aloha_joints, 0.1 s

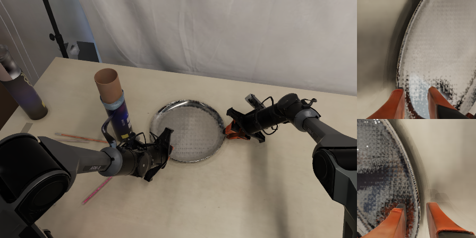R joints 9 139 -101 48 60 -9, 457 -65 36, 2 64 -77, -8 -77 -64, 21. L joints -32 103 -38 -27 -10 -74, 343 122 43, 60 -23 -77, 72 -26 64, 19. Camera -24 16 725, 59 11 -80, 19 -98 0
[-0.562, 1.791, -0.666, -0.475, -0.173, -1.284, 0.19, 0.151, 2.431, -1.770, 0.845, 1.055, -0.161, 0.21]

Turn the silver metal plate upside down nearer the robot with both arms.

[-0.565, 1.795, -0.637, -0.430, -0.193, -1.331, 0.20, 0.165, 2.416, -1.727, 0.857, 1.015, -0.171, 0.20]
